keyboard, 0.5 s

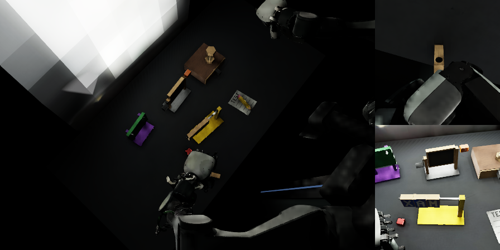R 319 820 631, -19 98 -8, -37 0 93, 30, tips -48 -100 66, -48 -44 71, -30 -74 2, -42 -74 -12, -52 -71 -29. L 89 927 89, 56 82 -13, 23 0 97, 27, tips 11 -96 78, 11 -42 79, 18 -73 14, 36 -72 6, 55 -70 -2. Camera 1011, 0 96 29, 100 0 0

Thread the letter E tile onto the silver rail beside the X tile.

R> z5 L> d5 f22 s2 e1 z9 thumb 0 -1 0 index 0 1 0
